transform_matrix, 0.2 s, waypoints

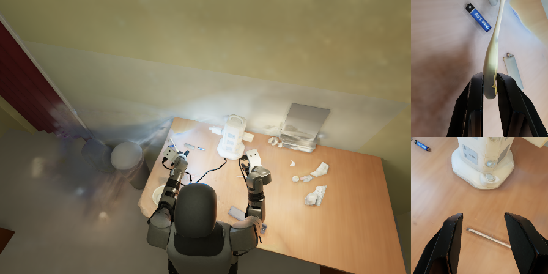R 348 -191 152, 68 28 -68, 37 -93 -1, 38. L 443 144 53, 74 19 -64, 62 -56 55, 11. Camera -128 -25 1074, 56 3 -83, 5 -100 0
right matrix: 0.629 0.375 0.681 0.348 0.249 -0.927 0.280 -0.191 0.736 -0.006 -0.677 0.152; gripper: 0.038
left matrix: 0.257 0.618 0.743 0.443 0.804 -0.563 0.190 0.144 0.536 0.549 -0.641 0.053; gripper: 0.011

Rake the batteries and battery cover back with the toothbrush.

right matrix: 0.629 0.376 0.681 0.348 0.250 -0.927 0.281 -0.191 0.736 -0.007 -0.676 0.152; gripper: 0.039
left matrix: 0.244 0.621 0.745 0.447 0.810 -0.553 0.196 0.151 0.534 0.555 -0.638 0.050; gripper: 0.000
